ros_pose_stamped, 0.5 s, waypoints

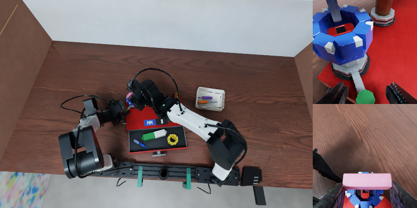R 332 178 180, 42 69 -59, 85 -52 0, 45. L 288 219 84, 52 -69 -50, -80 -60 0, 34. Camera -15 52 931, 38 1 -92, 7 -100 1
right_pose: {position: {x: 0.3322, y: 0.1782, z: 0.1799}, orientation: {x: -0.778, y: -0.437, z: -0.394, w: 0.220}}
right_gripper: {position: 0.0451}
left_pose: {position: {x: 0.2883, y: 0.2187, z: 0.0843}, orientation: {x: 0.774, y: -0.388, z: 0.448, w: 0.224}}
left_gripper: {position: 0.0345}

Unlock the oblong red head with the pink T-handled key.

right_pose: {position: {x: 0.3304, y: 0.1794, z: 0.1772}, orientation: {x: -0.777, y: -0.441, z: -0.393, w: 0.219}}
right_gripper: {position: 0.0000}
left_pose: {position: {x: 0.2885, y: 0.2204, z: 0.0817}, orientation: {x: 0.780, y: -0.383, z: 0.442, w: 0.223}}
left_gripper: {position: 0.0198}
